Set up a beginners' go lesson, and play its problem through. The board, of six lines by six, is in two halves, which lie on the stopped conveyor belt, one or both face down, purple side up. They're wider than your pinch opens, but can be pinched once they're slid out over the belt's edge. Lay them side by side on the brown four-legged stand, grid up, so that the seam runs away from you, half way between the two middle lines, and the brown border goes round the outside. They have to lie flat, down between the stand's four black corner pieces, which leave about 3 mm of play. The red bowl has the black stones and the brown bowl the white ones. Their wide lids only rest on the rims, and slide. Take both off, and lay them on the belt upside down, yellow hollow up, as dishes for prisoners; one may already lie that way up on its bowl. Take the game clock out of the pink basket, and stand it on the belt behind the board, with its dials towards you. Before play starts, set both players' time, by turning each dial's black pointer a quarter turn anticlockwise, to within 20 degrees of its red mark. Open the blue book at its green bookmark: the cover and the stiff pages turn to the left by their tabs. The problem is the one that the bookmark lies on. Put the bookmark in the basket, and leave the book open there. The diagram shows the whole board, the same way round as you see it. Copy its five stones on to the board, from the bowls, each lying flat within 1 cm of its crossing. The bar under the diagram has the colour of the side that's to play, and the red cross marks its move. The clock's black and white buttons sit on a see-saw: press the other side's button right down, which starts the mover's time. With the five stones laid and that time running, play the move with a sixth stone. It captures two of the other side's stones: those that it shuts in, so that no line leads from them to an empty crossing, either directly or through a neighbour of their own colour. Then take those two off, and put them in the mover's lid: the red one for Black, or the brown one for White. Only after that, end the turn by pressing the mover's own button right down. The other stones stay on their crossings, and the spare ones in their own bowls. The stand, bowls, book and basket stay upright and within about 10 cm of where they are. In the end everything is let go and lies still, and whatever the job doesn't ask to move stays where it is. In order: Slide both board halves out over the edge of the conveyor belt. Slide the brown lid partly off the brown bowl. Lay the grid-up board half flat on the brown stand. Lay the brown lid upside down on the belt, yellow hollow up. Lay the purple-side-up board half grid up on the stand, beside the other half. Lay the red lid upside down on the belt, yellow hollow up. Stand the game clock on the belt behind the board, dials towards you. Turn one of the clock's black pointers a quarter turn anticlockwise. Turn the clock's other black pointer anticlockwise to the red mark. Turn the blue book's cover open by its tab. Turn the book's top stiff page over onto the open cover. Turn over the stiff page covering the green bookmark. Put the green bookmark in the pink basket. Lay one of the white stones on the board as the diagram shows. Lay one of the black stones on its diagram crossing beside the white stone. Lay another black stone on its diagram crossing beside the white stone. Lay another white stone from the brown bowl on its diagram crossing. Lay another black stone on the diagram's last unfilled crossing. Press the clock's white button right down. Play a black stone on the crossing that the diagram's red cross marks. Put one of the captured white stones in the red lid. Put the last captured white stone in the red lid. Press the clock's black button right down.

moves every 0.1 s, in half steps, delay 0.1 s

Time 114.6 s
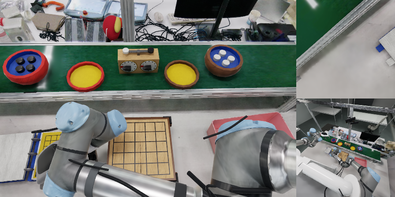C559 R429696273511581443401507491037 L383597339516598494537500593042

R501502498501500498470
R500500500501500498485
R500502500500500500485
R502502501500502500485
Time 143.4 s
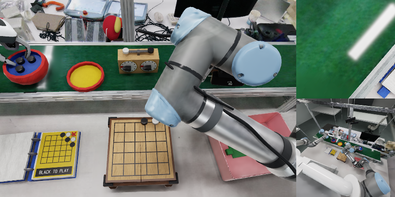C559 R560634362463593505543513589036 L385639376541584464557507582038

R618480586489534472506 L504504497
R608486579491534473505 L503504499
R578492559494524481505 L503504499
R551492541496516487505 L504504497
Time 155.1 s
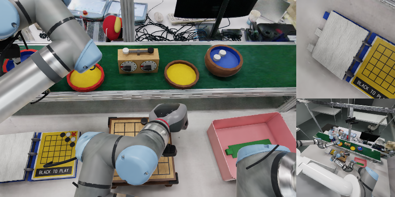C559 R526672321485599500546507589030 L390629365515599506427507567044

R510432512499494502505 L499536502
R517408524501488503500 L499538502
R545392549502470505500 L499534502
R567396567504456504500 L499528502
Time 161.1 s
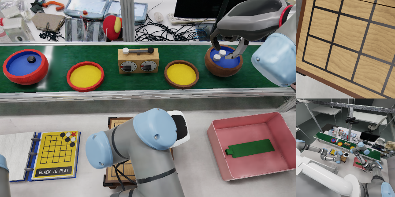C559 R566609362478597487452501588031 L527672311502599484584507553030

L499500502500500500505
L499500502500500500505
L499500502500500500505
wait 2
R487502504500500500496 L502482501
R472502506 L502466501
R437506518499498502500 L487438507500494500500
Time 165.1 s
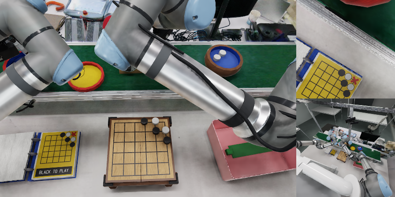C559 R485626384472594481445500583000 L396628378541584537426507567035

R500510500 L503500499500494500505
R500518500 L500500500500486500505
R498528499 L500502500500464500509
R496532496 L499502497500450500509
R496528498 L502502496500438500510
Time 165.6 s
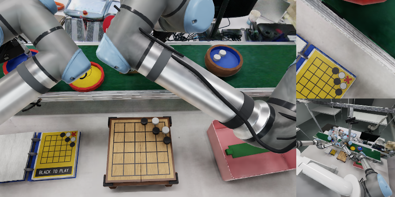C559 R486629384472594481445500583000 L395629378535584542418507556038

R499522497 L499502497500440500508
R499516497 L501502498500454500507
R497512496 L501502498500470500506
R498512495 L501502498500486500506
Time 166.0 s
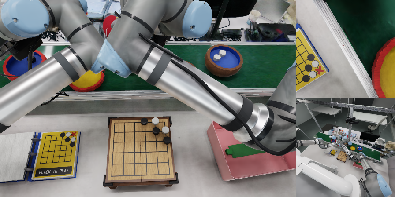C559 R485631384471594482445499584000 L395629377519584551404507526043

R500512496 L501502498500494500505
R501512494 L501502498500500500505
R501512494 L501502498500500500505
R501512494 L498502499500500500505
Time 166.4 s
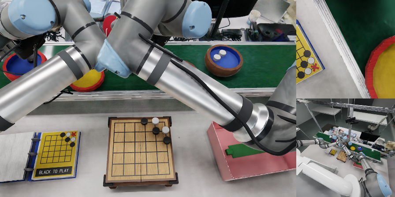C559 R485631384471594482445499584000 L396629377517583552403507522044

R501512494 L498502499500500500505
R501512494 L498502499498500499505
R501512494 L500500500500500500505
R501512494 L499500502500500500505
R501512494 L500496504502500501505
R501512494 L500500500500500500505
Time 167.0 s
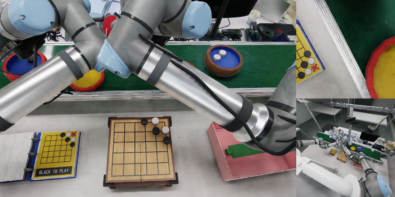C559 R485631384471594482445499583000 L395629377517584552403506522044

R501512494 L502500501500500500505
R501512494 L502498501500500500505
R501512494
R501512494
R501510494
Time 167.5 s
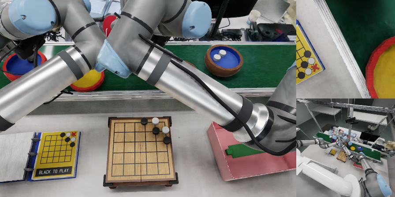C559 R485631384471594482445499583000 L396629377517584552403506522044

R501510494
R501496494 L500512500
R501480494 L500524500
R511450492 L500536500
R518418496 L496542498
R556426486500502500500 L496538498
R588448477501502498500 L496534498
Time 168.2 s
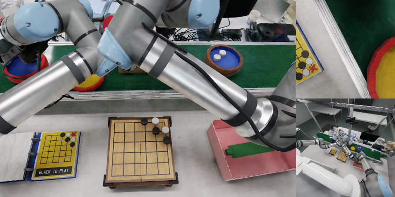C559 R488623383472594481445501584000 L396635377517583552403507522044

R624470466502504496500 L498526499
R639476464504504496500 L498522499
R648478462504506497500 L498516499500500500487
R648476462502504496500 L499510502500500500487
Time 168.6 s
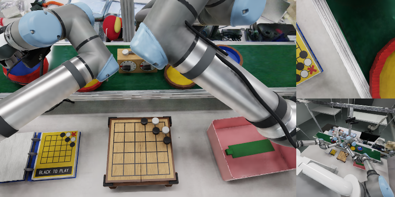C559 R510617377473595483447500585000 L396639378517583552403507522044

R648478462502504496500 L497506501
R648476462503504495500 L500506500
R648478462503504495500 L500504500
R648478462503504495500 L500504500
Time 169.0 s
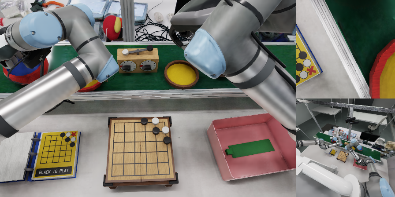C559 R537613370475596485450500586000 L395639378517583552403506522038

R637480463502504496500 L500504500
R626482467502504496500 L500504500
R589486478 L500504500
R561490486 L500504500
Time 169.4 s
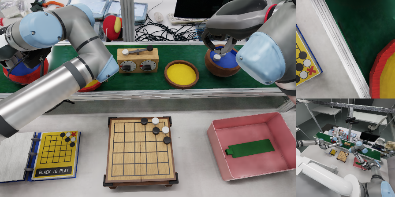C559 R561610364477596487452501588000 L395639378517583552403506522038

R523494494 L500504500498500499466
R511496496 L500504500498500499466
L501502498500500500481
L501502498500500500481
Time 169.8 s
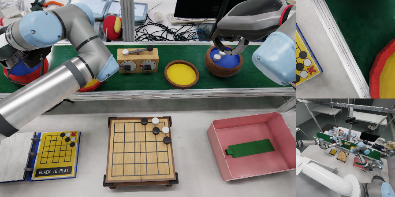C559 R567609363477596487452501588000 L396639378517584552403507522027

L499502497500500500481
L496504498
hold
hold
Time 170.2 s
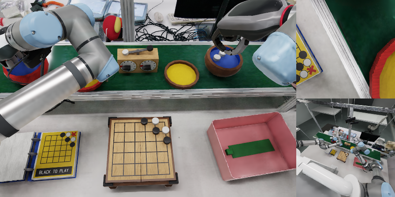C559 R567609362477597487452501588000 L396639378517584552403507522027

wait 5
L498486499
L498470499
L514452494500506500490
L530446490501512498490
L570464477503530499490
L596488465502544501490
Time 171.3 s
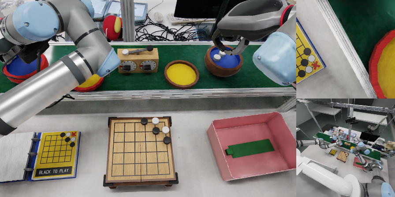C559 R567609362477597487452501588000 L400632377521584551404507527027

L629504453501558503490
L640506449499560502490
L648510446500562500490
L648514446500564500490
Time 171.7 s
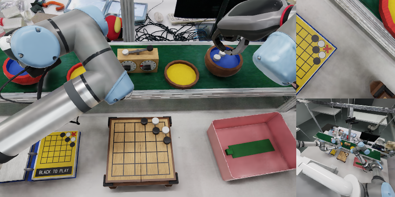C559 R567609362477597487452501588000 L423631369536584541419507558027

L646520445500564500490
L646522445500564500490
L643526446500562500490
L643530446500562500490
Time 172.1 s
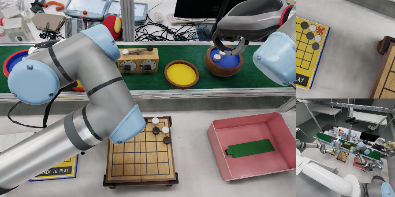C559 R567609362477597487452501588000 L450634359550584523449507586027

L643536446500562500490
L643540446500562500490
L640544447500560500490
L640548449500560500490
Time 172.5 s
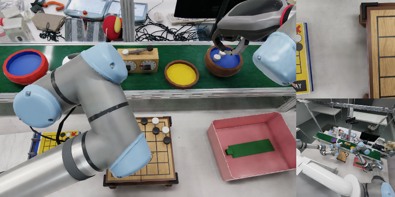C559 R567609362477597487452501588000 L476641350555584502486507599027

L640552449500560500490
L638556448500560500490
L638558448500560500490
L638558448500560500490
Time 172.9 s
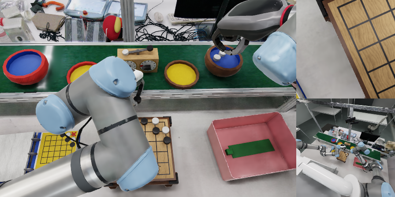C559 R567609362477597487452501588000 L501650341551584481524507597027

L623554454500552500490
L610550459500546500490
L572552473500530500490
L541560485500518500490
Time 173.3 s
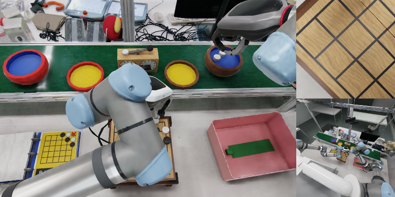C559 R567609362477597487452501588000 L523660333543584466553507584027

L512554495
L504546497
L499532497
L499528497
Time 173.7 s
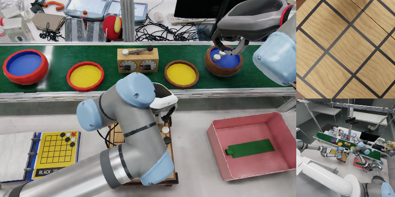C559 R567609362477597487452501588000 L526669332541584464558507581027

L496516498500500500520
L498510499500500500520
L498504499500498500517
L498502499500498500506
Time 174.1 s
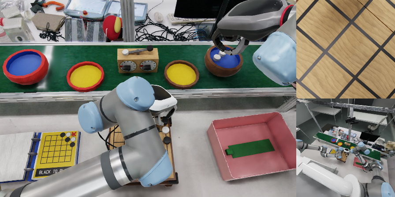C559 R567609362477597487452501588000 L526671332541584464558507581029

L499502497500498500505
L499500497498500499505
L501500498500500500505
hold
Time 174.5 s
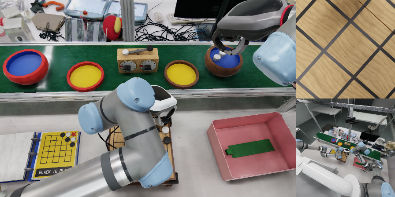C559 R567609362477597487452501588000 L526672331541584464557507582030

hold
hold
hold
L501490498
L501478498
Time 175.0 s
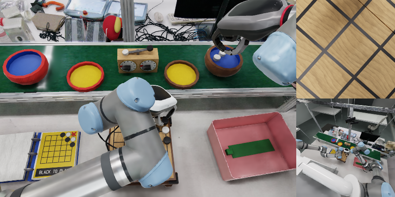C559 R567609362477597487452501588000 L526671332541584464557507582030

L501456494500502500506
L502438492500504500506
L501450471500512500514
L502470452500520500513
